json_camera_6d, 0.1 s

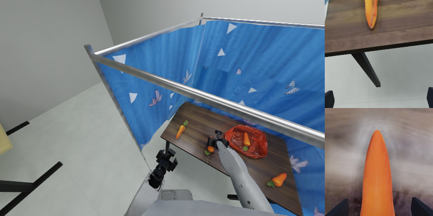R 425 298 825, 17 28 94, 93 27 -25, 59. L 49 332 685, 39 -11 92, 81 51 -28, 89. Base. Camera 861, 0 -66 -75
{"right": {"position": [0.425, 0.298, 0.825], "rotation": [0.326, -0.921, 0.214, 0.930, 0.271, -0.249], "gripper": 0.059}, "left": {"position": [0.049, 0.332, 0.685], "rotation": [0.434, -0.854, -0.287, 0.813, 0.509, -0.282], "gripper": 0.089}, "base": [0.000, 0.000, 0.000]}

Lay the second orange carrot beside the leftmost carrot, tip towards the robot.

{"right": {"position": [0.404, 0.310, 0.840], "rotation": [0.328, -0.908, 0.258, 0.937, 0.280, -0.206], "gripper": 0.060}, "left": {"position": [0.049, 0.332, 0.685], "rotation": [0.433, -0.854, -0.287, 0.814, 0.508, -0.283], "gripper": 0.089}, "base": [0.000, 0.000, 0.000]}
